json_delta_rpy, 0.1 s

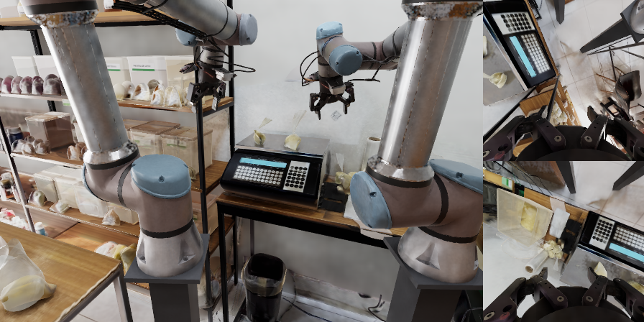R 498 -179 350, 36 -22 -91, 2 97 -23, 88. L 474 285 370, 16 21 -96, -73 68 3, 87. Camera -543 124 578, 93 3 -37, 3 -100 0

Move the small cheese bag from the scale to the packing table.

{"right": {"position": {"x": -13.1, "y": -18.7, "z": 7.4}}, "left": {"position": {"x": 17.2, "y": -21.9, "z": -1.0}, "rotation": {"roll": -0.9, "pitch": 0.8, "yaw": -5.6}, "grip": 1.00}}
